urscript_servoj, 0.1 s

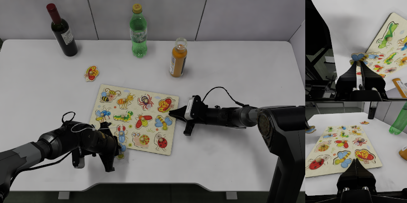R joints 8 130 -53 -78 -54 20, 362 -78 17, 24 85 -46, 96 -27 0, 0. L joints -36 92 -40 -23 30 -116, 215 104 60, 8 -31 -95, 98 20 2, 11. Camera 9 -3 847, 44 0 -90, 1 -100 1
servoj([0.1318, 2.2639, -0.9230, -1.3565, -0.9497, 0.3473]) # right
rq_move(255) # right
servoj([-0.6337, 1.6014, -0.7037, -0.4095, 0.5253, -2.0190]) # left
rq_move(226) # left

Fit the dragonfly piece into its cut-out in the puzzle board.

servoj([0.1325, 2.2663, -0.9155, -1.3615, -0.9264, 0.3480]) # right
servoj([-0.6624, 1.7158, -0.9206, -0.3468, 0.6610, -2.0302]) # left
rq_move(255) # left
